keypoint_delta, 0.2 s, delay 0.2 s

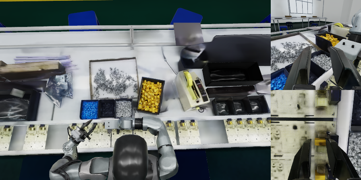R -101 998 123, -33 94 -2, -3 1 100, 21. L -219 871 126, 69 -12 71, 72 -1 -70, 28. Camera 1079, 1 94 34, 100 -1 0

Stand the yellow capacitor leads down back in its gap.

R507484498500501498501501507 L500500500503500497496500503
